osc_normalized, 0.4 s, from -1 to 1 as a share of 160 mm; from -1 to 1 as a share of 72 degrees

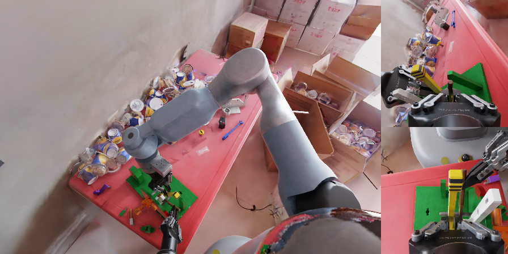R 387 -131 92, -26 3 -97, 11 99 1, 10. L 329 -100 110, 47 -77 -42, -59 8 -80, 9. Camera 149 61 906, 34 -50 -80, -82 -57 0

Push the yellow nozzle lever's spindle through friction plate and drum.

[-0.003, -0.013, 0.000, -0.003, 0.001, -0.002, 0.56, 0.000, 0.003, 0.000, 0.000, 0.000, 0.000, 0.59]
